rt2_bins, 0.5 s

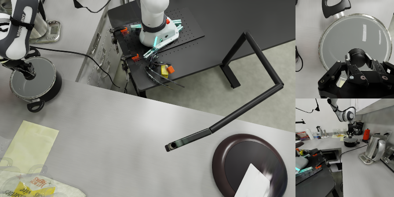R 10 -676 152, 0 3 -100, 48 88 3, 44. Camera 639 -290 1005, -30 13 -95, 38 92 0

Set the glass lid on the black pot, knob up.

0 128 128 128 128 128 128 241
